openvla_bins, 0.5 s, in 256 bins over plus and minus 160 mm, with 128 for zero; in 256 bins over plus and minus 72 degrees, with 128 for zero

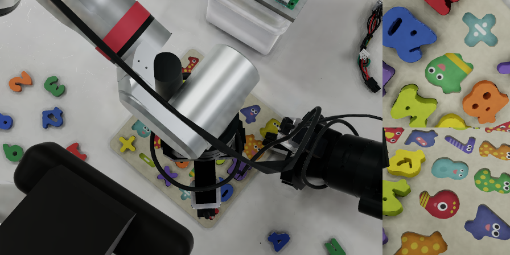R 138 25 815, -75 -24 62, 42 -89 16, 0. L 18 28 772, 2 23 97, -100 5 1, 52. Camera 826, 0 -18 -98

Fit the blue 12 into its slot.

128 128 128 128 128 128 0 119 123 119 126 130 135 159
